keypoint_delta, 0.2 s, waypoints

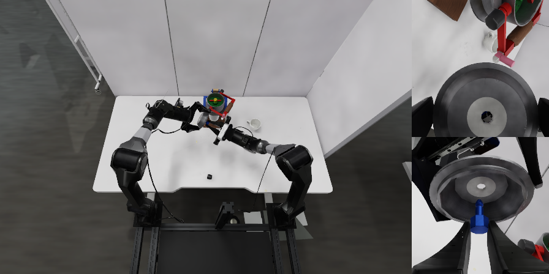R 22 839 519, -86 5 51, 46 -38 81, 15. L -12 813 529, 77 61 19, 49 -75 43, 94. Camera 1043, 1 88 47, 100 -1 0

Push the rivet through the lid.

R500501500506494510492505486 L507506500478536481517472514
